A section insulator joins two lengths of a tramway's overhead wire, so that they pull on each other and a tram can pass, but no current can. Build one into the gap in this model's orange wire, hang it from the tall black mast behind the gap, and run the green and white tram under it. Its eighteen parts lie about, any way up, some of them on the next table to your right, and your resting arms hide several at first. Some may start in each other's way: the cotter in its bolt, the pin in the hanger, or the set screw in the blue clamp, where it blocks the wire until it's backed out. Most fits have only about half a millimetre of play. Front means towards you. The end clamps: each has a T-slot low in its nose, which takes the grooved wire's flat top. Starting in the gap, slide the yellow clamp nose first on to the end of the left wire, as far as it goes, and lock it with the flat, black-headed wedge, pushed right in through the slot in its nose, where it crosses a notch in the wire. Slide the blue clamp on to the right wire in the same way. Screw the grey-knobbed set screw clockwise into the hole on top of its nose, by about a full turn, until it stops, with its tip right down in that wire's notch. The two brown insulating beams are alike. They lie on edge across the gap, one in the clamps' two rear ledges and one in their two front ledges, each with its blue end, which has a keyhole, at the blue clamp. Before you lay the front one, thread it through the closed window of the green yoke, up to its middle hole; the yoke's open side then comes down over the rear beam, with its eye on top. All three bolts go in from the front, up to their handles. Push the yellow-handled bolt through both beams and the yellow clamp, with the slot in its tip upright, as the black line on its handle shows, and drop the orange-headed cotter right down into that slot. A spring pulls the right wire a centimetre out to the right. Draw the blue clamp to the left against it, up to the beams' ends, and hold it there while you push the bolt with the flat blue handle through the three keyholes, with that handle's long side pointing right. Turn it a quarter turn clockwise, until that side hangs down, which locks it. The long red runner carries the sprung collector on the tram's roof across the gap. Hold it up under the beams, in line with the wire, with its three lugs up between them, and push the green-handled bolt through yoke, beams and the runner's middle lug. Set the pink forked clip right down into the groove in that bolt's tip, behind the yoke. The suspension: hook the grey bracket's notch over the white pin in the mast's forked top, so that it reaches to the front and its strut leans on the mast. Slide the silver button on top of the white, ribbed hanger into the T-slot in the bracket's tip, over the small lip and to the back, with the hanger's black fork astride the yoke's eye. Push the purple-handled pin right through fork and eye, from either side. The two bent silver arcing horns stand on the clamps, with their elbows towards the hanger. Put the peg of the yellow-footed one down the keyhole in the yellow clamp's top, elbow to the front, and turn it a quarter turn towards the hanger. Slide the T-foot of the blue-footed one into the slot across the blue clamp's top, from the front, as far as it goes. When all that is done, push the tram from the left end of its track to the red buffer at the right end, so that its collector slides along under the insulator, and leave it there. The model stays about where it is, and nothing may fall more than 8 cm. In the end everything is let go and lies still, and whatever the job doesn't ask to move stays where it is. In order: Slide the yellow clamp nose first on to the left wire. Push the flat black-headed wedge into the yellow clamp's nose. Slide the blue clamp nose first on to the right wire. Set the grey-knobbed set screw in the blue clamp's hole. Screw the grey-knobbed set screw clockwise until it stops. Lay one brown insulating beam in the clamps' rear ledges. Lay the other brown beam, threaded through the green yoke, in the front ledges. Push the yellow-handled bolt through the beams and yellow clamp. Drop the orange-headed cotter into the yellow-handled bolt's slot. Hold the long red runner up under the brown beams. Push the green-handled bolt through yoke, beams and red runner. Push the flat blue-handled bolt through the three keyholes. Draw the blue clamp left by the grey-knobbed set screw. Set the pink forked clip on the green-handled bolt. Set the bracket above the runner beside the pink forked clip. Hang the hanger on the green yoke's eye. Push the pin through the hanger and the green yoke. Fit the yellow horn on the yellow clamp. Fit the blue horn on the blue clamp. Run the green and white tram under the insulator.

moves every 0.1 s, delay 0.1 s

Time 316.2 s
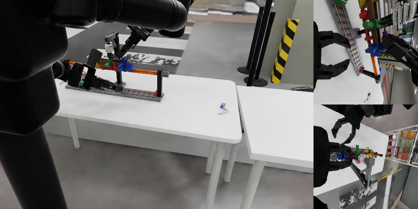C531 R451587521438571533527480594014e514523417 L457620501558550564574500433044e341564434

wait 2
R499500501
R496500501499500500490
R493500501
R492500502
R495500501
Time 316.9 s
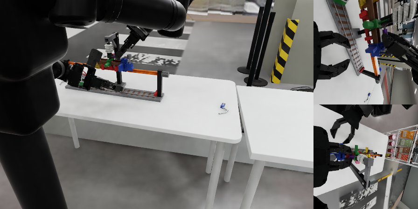C531 R449587521438572532527481594014e513523418 L457620501558550564574500433044e341564434

R495500502
R494500502
R494500502
R495500502
